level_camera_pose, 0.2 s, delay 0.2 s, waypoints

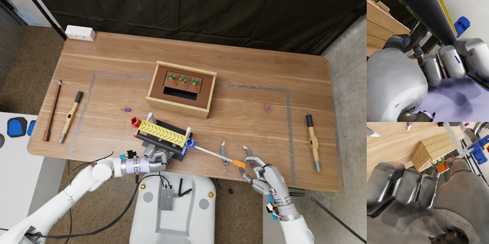R 218 719 31, -78 52 36, -43 -1 -90, 17, tips -60 -147 228, -57 -173 229, -30 -142 132, -10 -145 128, 10 -152 121. L -56 765 145, 44 -26 86, 88 -4 -47, 5, tips -49 165 210, -50 180 213, -24 158 120, -4 160 116, 15 166 107. Camera 882, 0 96 27, 100 0 0
R554680258422552536457499410017t500500500i500500500m500500500r500500500l500500500 L486691286544474586588496453005t500500500i500500500m500500500r500500500l500500500

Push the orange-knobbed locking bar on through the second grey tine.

R553680258421550536458499409000 L486691286544474586588496453000
